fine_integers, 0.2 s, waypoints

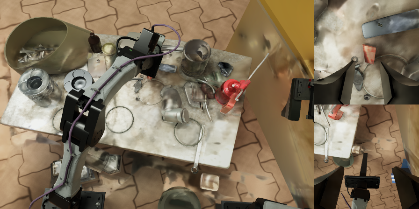R 274 -344 305, 44 3 -90, 2 -100 -3, 87. L 511 88 55, 50 -18 -85, -34 -94 0, 43. Camera 45 36 888, 36 1 -93, 7 -100 2
27377,-34382,30478,-30287,-207,-7014,8700,51076,8773,5509,28900,-5011,8269,4254

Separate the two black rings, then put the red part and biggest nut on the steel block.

27369,-34373,30486,-30283,-205,-7015,8700,50507,8327,5999,29019,-4778,8213,4268
